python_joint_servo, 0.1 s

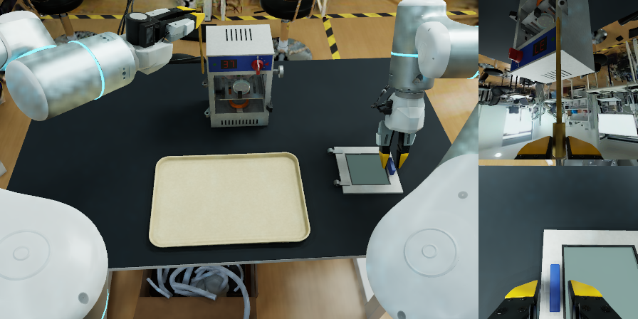R joints -127 46 -45 80 -32 21 -93, 708 -403 22, -51 -1 -86, 1 100 -1, 29. L joints 103 61 16 96 125 104 48, 847 86 377, 75 -62 -24, 64 77 -1, 13. Camera 76 26 857, 62 -3 -79, -4 -100 1
right.servo_j([-2.215, 0.797, -0.782, 1.405, -0.562, 0.359, -1.617])
right.gripper.move(0.029)
left.servo_j([1.797, 1.066, 0.275, 1.677, 2.175, 1.810, 0.842])
left.gripper.move(0.013)

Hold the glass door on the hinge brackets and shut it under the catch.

right.servo_j([-2.214, 0.794, -0.784, 1.405, -0.562, 0.359, -1.616])
right.gripper.move(0.027)
left.gripper.move(0.000)
